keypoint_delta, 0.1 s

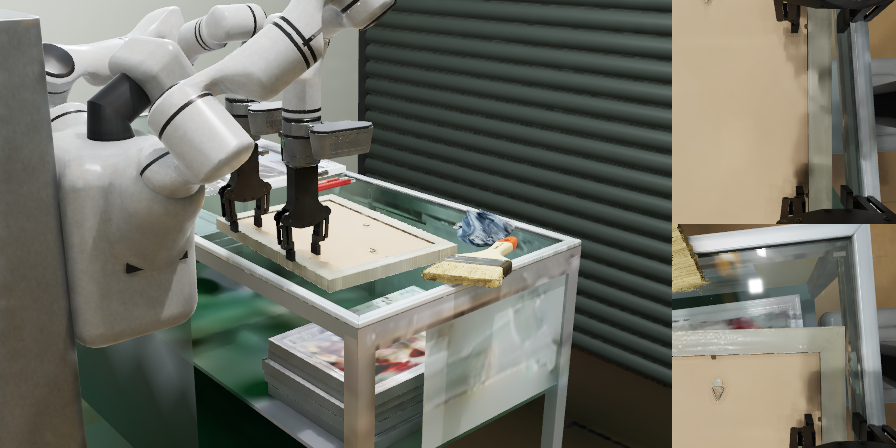R -52 455 1222, -1 100 1, -82 0 -58, 41. L -154 456 1360, -1 100 0, -82 0 -58, 41. Camera 494, 0 32 95, 100 0 0

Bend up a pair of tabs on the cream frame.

R500506498504500502496500497 L501505500497500498504500503
